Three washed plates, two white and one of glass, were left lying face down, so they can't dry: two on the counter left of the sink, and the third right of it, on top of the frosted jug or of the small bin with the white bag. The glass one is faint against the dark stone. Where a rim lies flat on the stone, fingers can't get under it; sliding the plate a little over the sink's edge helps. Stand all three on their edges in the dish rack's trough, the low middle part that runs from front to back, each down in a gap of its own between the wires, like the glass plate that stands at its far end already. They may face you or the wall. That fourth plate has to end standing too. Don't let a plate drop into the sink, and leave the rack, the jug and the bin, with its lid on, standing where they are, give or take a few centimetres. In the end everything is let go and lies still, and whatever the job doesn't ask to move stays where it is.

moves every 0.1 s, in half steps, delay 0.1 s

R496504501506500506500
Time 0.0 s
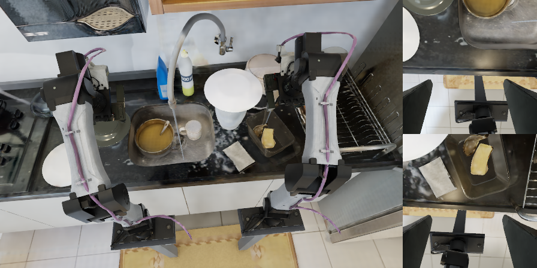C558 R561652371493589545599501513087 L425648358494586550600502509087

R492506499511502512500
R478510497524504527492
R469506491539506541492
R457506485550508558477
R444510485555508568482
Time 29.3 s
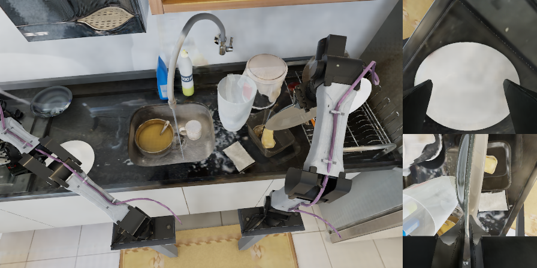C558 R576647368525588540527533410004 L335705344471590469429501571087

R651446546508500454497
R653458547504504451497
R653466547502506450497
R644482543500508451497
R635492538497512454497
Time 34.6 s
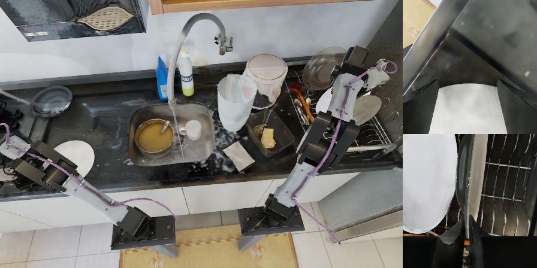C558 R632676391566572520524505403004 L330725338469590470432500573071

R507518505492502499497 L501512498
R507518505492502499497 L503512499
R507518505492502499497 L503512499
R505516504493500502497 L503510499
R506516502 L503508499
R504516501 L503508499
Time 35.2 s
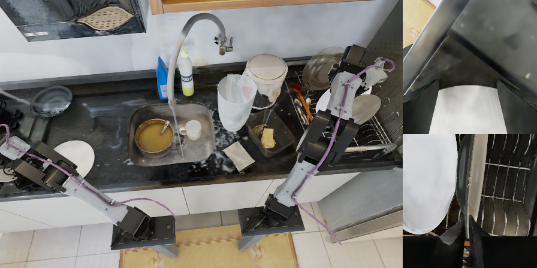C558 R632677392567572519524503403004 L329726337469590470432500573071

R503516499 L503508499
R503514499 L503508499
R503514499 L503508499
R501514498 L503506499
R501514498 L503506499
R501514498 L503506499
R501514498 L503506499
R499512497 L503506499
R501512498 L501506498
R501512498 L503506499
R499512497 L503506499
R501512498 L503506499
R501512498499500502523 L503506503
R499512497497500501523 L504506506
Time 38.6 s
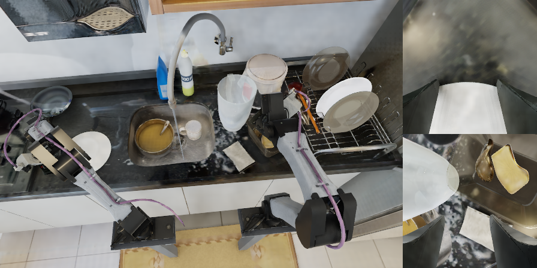C558 R549686375515571569573539444055 L347726351463585464430500571070

R352536474520472522500 L583506554512504483500
R356536476518474521500 L585506555512504483500
R357540478516474520500 L585506555512504483500
R359550479512472519500 L585506555512504483500
R361556479511470517500 L585506555514502484500
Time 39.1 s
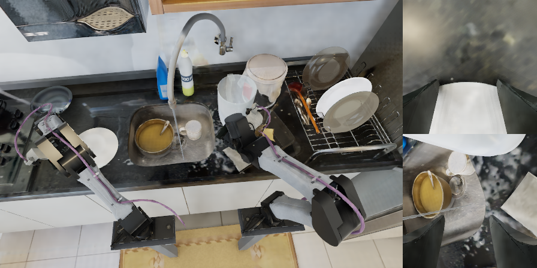C558 R515696371486561578578555471055 L354726356462585464430500572070

R359556479509468516500 L585506553512502483500
R358556482507466515500 L585506553512502483500
R357556484506464515500 L585506553514502484500
R353556485506458515500 L583506552514502484500
R344550486506452515500 L585506553513500481500
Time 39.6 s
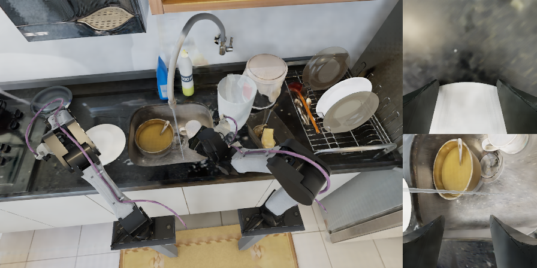C558 R489708371465552578576565491055 L361726360462585464431500572070

R332534495509448518500 L585506553513500481500
R324524500512446521500 L583506554514500484500
R326522501512444521500 L579504553512502483500
R331522499511442518500 L580504551512500485500
R349510496511446518500 L578504550512500485500
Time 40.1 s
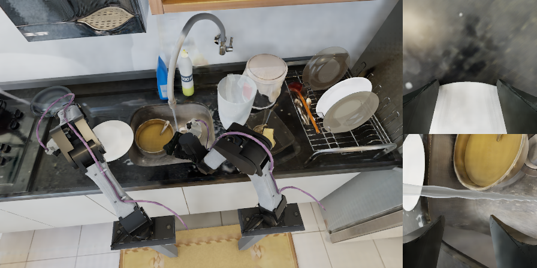C558 R457725374438544565567573515055 L370726366463586465431500573070

R366500496511450518500 L576504550511500487500
R396488489509460516500 L570504548511500487500
R420480487508466513500 L565504546509498486500
R446472485507476511500 L551502537509498486500
R460468486507482509500 L539500528508500488500
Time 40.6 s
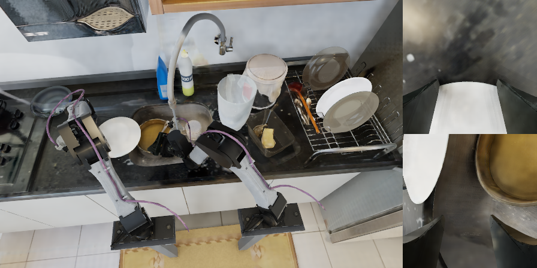C558 R439731377423538551558576530055 L377726371464586466431500572070

R469468487506488506500 L525488519508502488500
R472470488506490506500 L517474512508502488500
R474470491506492506500 L513444511508502488500
R474470491506492506500 L507414509510502489500
R476474490504492506500 L501388522514502496500
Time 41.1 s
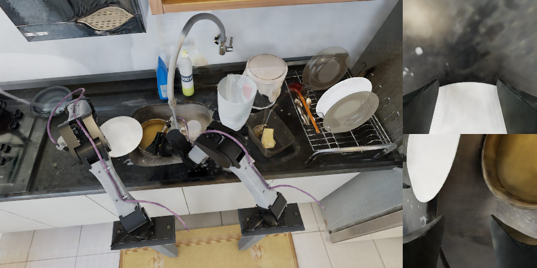C558 R437730376421537549556576533055 L380724370469588464431505572070

R482480490502494505500 L491372526516502503500
R489486494 L490380528516502508500
R496490499 L490394528518502508500
R497490501 L492420523516500508500
R499492502 L493434519516500508500
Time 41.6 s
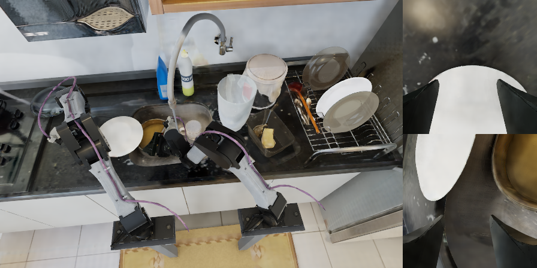C558 R435728375419535547553577535055 L380712371472589463431508572070

R499494502 L495444515514500507500
R499494502 L495446513514500507500
R499494502 L495446513514500509500
R499494502 L495446513514500509500
R499494502 L495448513514500509500
R499494502 L496452511513500506500
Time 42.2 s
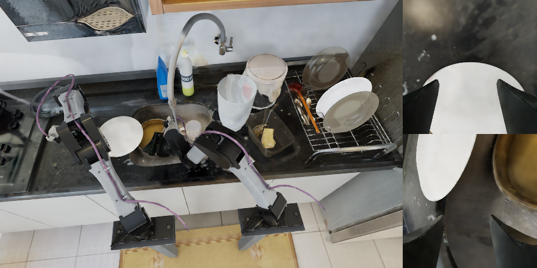C558 R435728375419534547553577535055 L380710372472589465431506572070

R499496502 L497468508507500505500
R499496502 L501488504
R499496502 L502504501
R500496500 L501508498
L501508498
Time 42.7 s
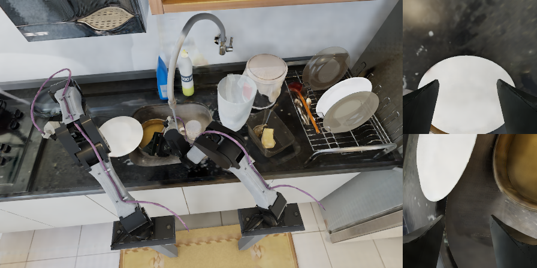C558 R435728375419534547553577535055 L379704373469590470431501573070

L501508498
L501506498
L501506498
L501506498
L501506498
L501506498
L501506498
R497496501495502502500 L491496490498508499500
R497496503491504507500 L481486483497514501500
R492496506478508516500 L461462461497530503500
R489498509467512522500 L439436443496542505500
R487504512454516529500 L416400420497558509500
R487514512445518532500 L402382409494572511500
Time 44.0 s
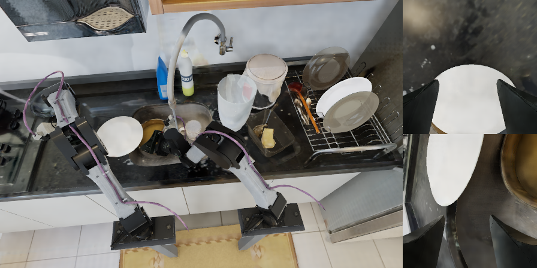C558 R433724376418531548547584526055 L373700368466590474440500580070

R487530512440518532500 L412390406489576509500
R489546513437518529500 L425406412485574507500
R488552515448514522500 L450434438484562503500
R485546520459512520500 L467450461489552501500
R479542523474508514500 L482460485495536502500
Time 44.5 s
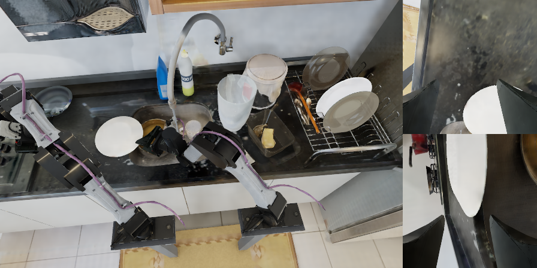C558 R428721377416526548529596499055 L357684353455588485468500595070

R477544524482506509500 L490464499501524504500
R480548521489504502493 L492466504504514506500
R483550518492502499493 L492468504506508506500
R489552513493502495492 L492468504508506507500
R494554511492502493500 L492470504507504509500
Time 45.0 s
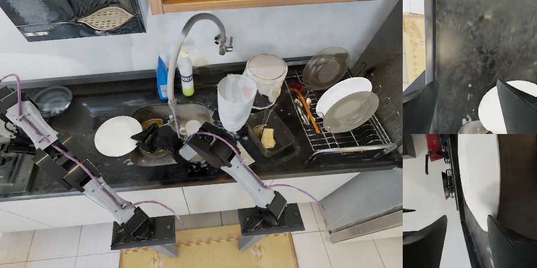C558 R421718382415519549517598492048 L356683351455589488482504598070

R502560505493502491485 L493472502506504506500
R507564505491502490487 L498482499
R510568501491502490492 L498494499
R509566503491502490500
R510564501491502490500
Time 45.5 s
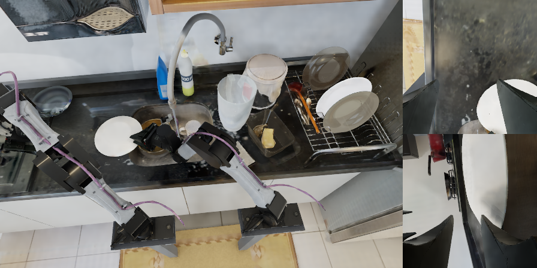C558 R420718383415518549516598492033 L355678351452587492484501599070

R509562503493502491500
R508554501493500491467
R507542498494500492468
R506528496498500493485
R503510499
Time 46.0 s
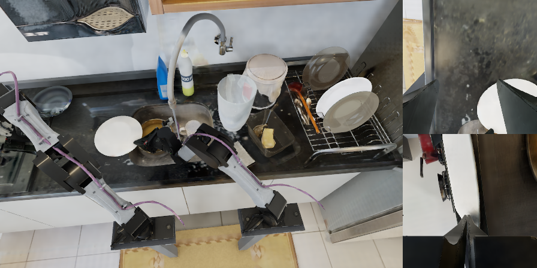C558 R420724383415522548519597488000 L355678351452588492484501599070

R504510499
R504510499
R503508499
R503508499
R503508499
R503508499
R503508499
R503508499
R503508499
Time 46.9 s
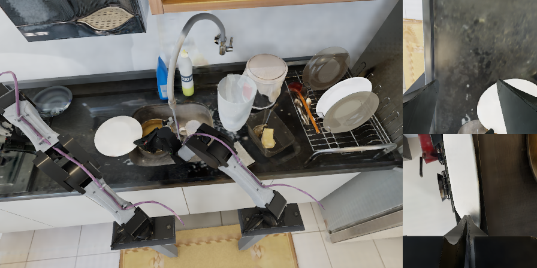C558 R420724383415522548519597489000 L355678351452588492484501599070

R503508499
R504508499
R504508499
R503508499
R503508499
R503506499
R510504497
R513502492
R526498486
R534492480
R534486480498500499514
R531478485499500502507
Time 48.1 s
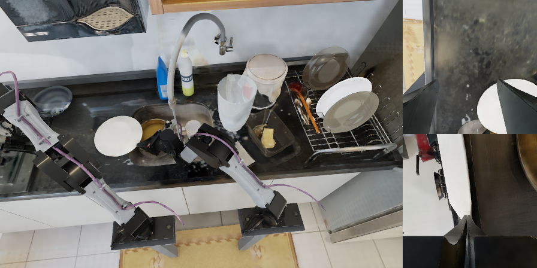C558 R425728379416526547523596488001 L355678351452588492484501599070

R507448498502502511515
R492430506505502517508
R487436506505502517523
R483442505503502516516
R482448502504502514524
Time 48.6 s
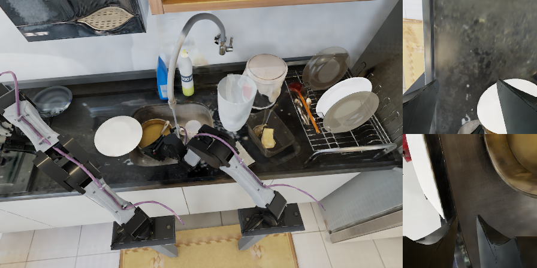C558 R429734376418532546529595485028 L355678351452588492484501599070

R482454504504502514515
R477458507504502514516
R471460505502502513508
R463458510503502516505
R452458515502500518500
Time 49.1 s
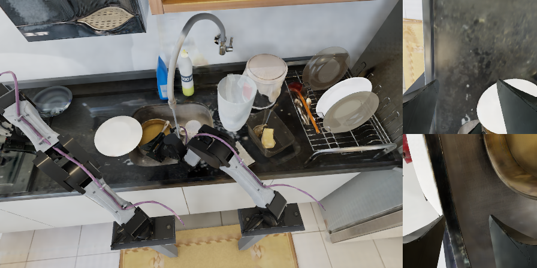C558 R429734377418532548529595486053 L355678351452588492484500599070

R447458520502500518500
R446462521502500518500
R447450524502500518495
R445430525505502521495
R450424523505502521493
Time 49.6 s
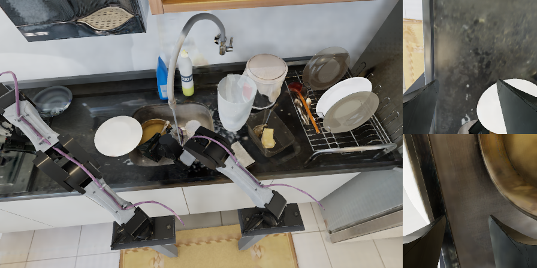C558 R424737379418532547529595486051 L355679351452588492484500599070

R458430517504502520500
R466438514502500518484
R471438511502500518486
R471436511504500520492
R471436509504500520500
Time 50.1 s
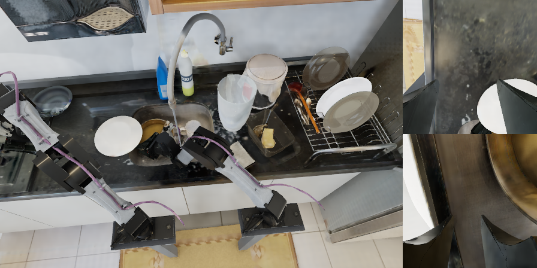C558 R421737381418532548529595487033 L355679351452588492484501599070

R473436510504500520500
R477440507502500518500
R483454505502500513468
R485456506502500511468
R490468503502500507485
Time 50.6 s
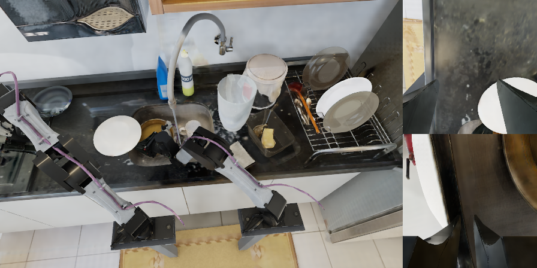C558 R418732382416526548523597488008 L355679351452588492484501599070

R498486499
R498488499
R500488500
R500488500
R500488500
R500488500
R500488500
R500488500
R500490500
R500490500
R500492500
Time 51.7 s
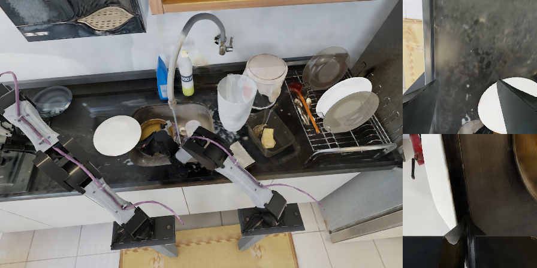C558 R418730382416525549521597488000 L355679351452588492484501599070

R501496498
hold
R501504498
hold
hold
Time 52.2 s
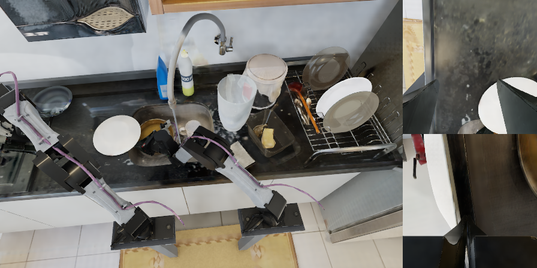C558 R418729382416524549521597488000 L355679351452588492484501599070

hold
R505502498
R510502495498498499500
R521502488497498497500
R529496485497496497500
R536500483498496495500
R536506481498494495500
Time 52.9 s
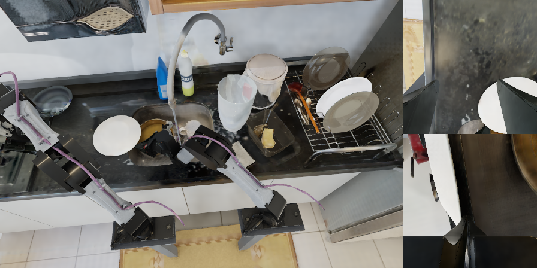C558 R421729380416527548523596486000 L355679351452588492484501599070

R532510488499492497514
R528518497499490497507
R528522512501484498514
R526520522502482501507
R524516527505476504521
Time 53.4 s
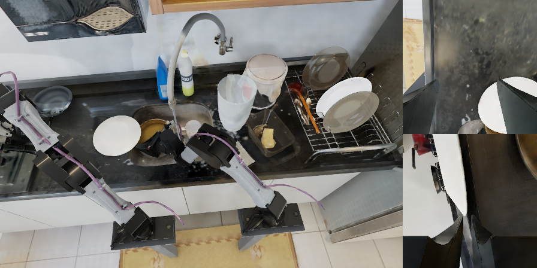C558 R424726377414526543523596486009 L355679351452588492484501599070

R520516528506472506515
R512520525506470506518
R511538518503472503509
R504562508500476500509
R497572503497482497500
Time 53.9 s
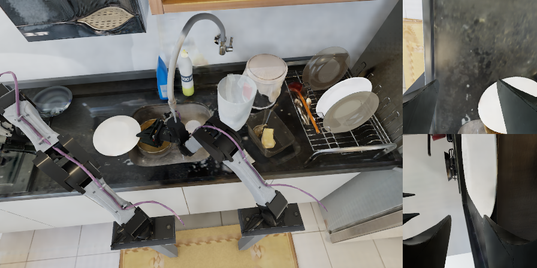C558 R426718385406516532515599494039 L355679351452588492484501599070

R486570504497488497500
R480564508497494497500
R477564511498496495500
R476570509494498494500
R478574507492498493500
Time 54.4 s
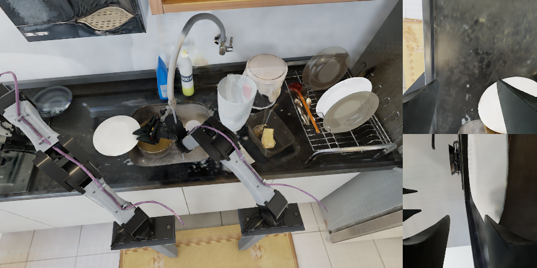C558 R422717387404511527511599498042 L355679351452588492484501599070

R480578502493498491500
R485578499493500491500
R492576499493500491500
R498576499491500490500
R502578501491500490500
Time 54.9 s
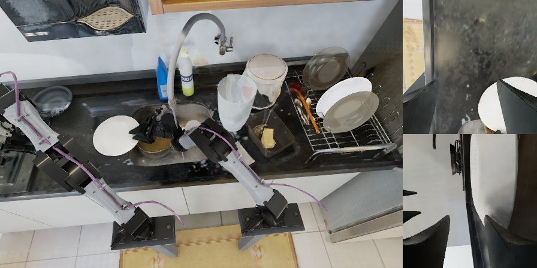C558 R418717388404510526510600499042 L355679351452588492484501599070

R504578499491500490500
R504578499491500490500
R504578499491500489500
R505572498491500490500
R508568496493502489500
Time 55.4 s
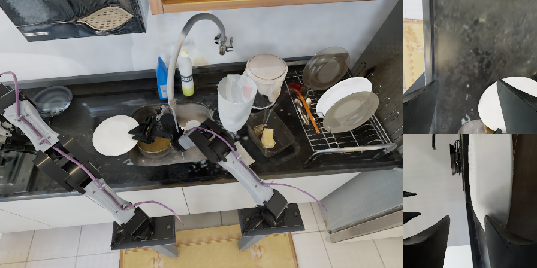C558 R417718388404509525509600498042 L355679351452588492484501599070

R510566495493502489500
R513564494493502489500
R511564493493502489500
R511564493494502487500
R511564493494502487500
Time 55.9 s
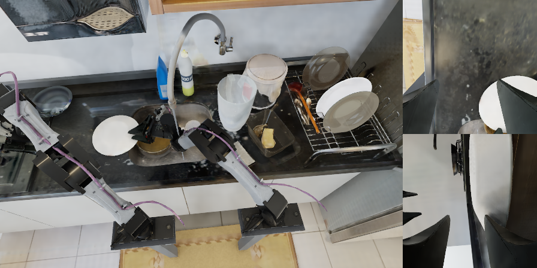C558 R417718389404508525508600498042 L355679351452588492484501599070

R511562493494502487500
R511560493495502490500
R513562494495502490500
R513564494494502487500
R511564493494502487500
R511562493494502487500
R511560493494502487500
R511562493494502487500
R511560493494502487500
R511562493494502487500
R500500500500500500500
hold
R500504500
R500506500
R500506500
R500506500
R500506500
R500506500
R500506500
R501506498
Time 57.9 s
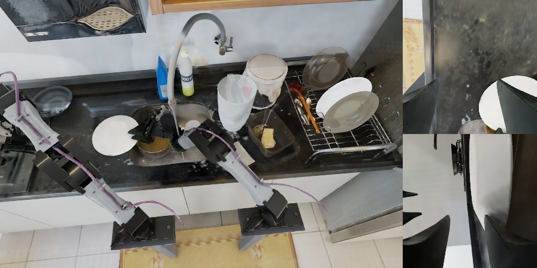C558 R416718389404508525508600498042 L355679351452588492484501599070

R501506498
R501504498
R501504498
R501504498
R504502499
R507498498
R515492494
R522488491499502497500
R534486482498506495500
R541480480498508493500
R543476479500512494500
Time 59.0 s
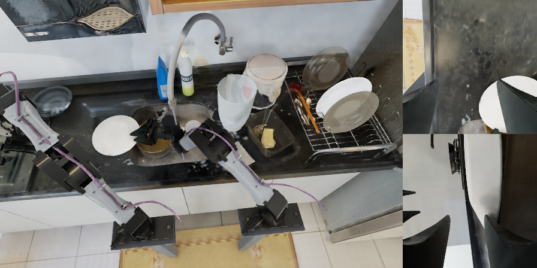C558 R419719387404511525510599496041 L355679351452588492484501599070

R541470478503516492500
R534456482505516498500
R518412491513514506500
R502394505517512512506
R498400512519512513506
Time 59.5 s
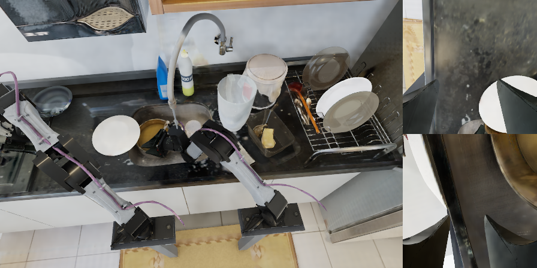C558 R430733378409529530525596484043 L355679351452588492484501599070

R493422514517510512511
R491438514515508512508
R488442515515506512510
R489452513513506511506
R490456511513506511506
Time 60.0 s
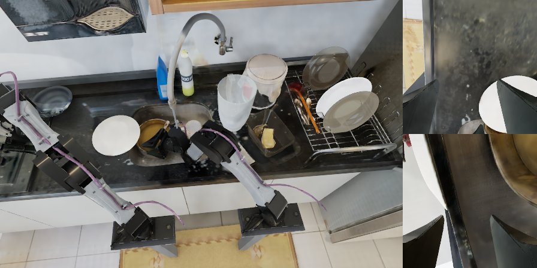C558 R430733379411530534526595485058 L355679351452588492484501599070

R490462511511504510500
R492462510510502508500
R492456510509502510500
R490448511511502510500
R490448511511502510500
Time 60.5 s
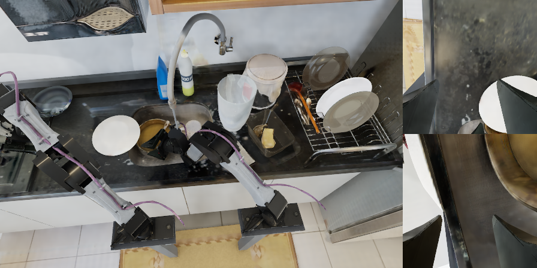C558 R430734379412530536526595486062 L355679351452588492484501599070

R490448511511502512500
R490448511509502511500
R490452509507502509500
R491458507506500508500
R492458506506500508500
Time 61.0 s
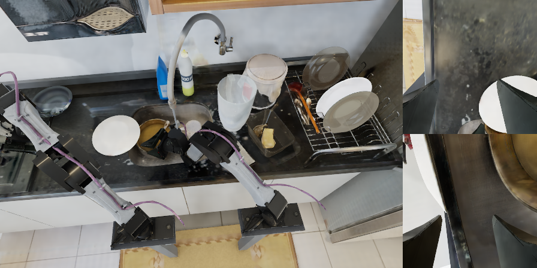C558 R430733379411528537525596487062 L355679351452588492484501599070

R494460506506500506500
R494466506504500506500
R494472504
R497486503
R499496502
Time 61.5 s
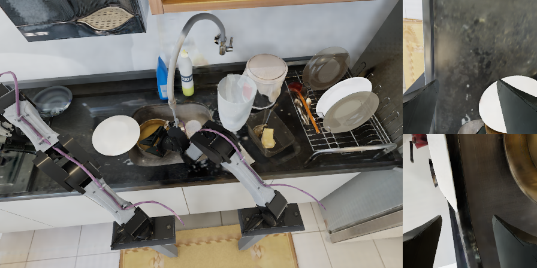C558 R429729380411525538522597489062 L355679351452588492484501599070

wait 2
R497498501
R493498502
R485498506
R480498510
R475506510
R475518510
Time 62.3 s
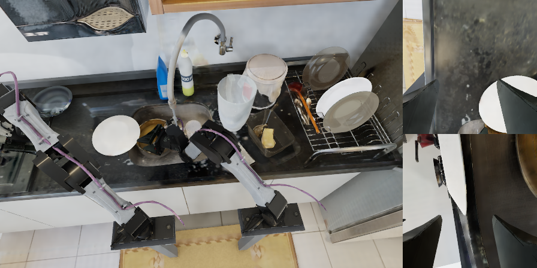C558 R427725381410522538520598492062 L355679351452588492484501599070

R473528510496500494500
R475540510494502494500
R476552509493502491500
R478566507491502490500
R483570505489502488492
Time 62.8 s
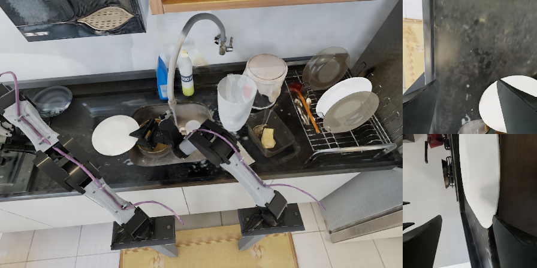C558 R420719384409518538517598494062 L355679351452588492484501599070

R486568504489502490492
R490562503491502490491
R495560502493502491500
R500562500493502491479
R503566499491500490481
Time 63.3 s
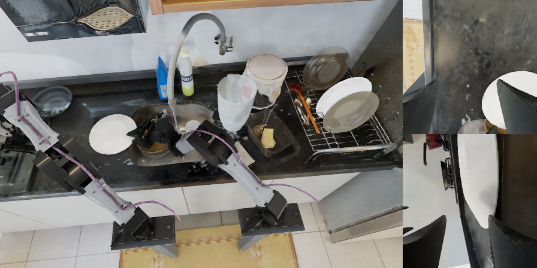C558 R416719386410518538518598494047 L355679351452588492484501599070

R506572496489500490489
R506572496489500488500
R506572494489500488500
R506562494491500490500
R506546496494500494468
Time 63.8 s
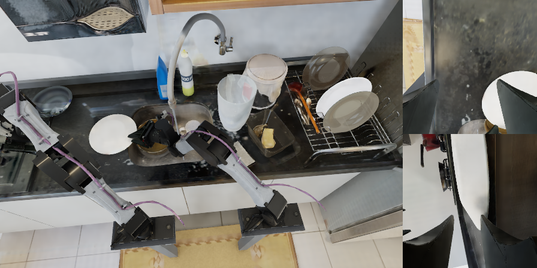C558 R416721386410520538519598492032 L355679351452588492484501599070

R506546496494500492468
R506534496496500494485
R503514497
R503514497
R503514497
R503514497
R503514497
R503514497
R503512497
R503512497
R503512497
R503512499
R503512497
R503512497
R503512497
R503512499
R503510499
R503510499
R503510499
R503510499
R503510499
R503510499
R503510499
R503510499
R506508496 L502506511
R510506495 L506512525500504500500
R520500490 L510530556500508500508
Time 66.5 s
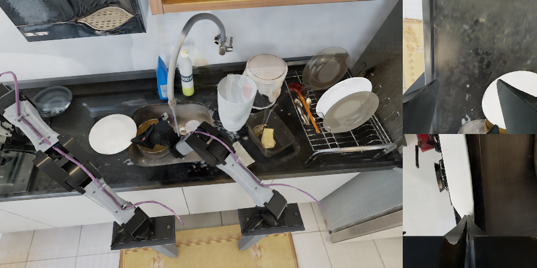C558 R417725386410522538520597490000 L355679351453588492484501599070

R530496487 L516544582499514497508
R539488484499500497514 L524560614499520496511
R537448492502502505506 L522562631501522498507
R525404500510504514506 L523564641504524499506
R519376507512506519500 L525566642505526498500
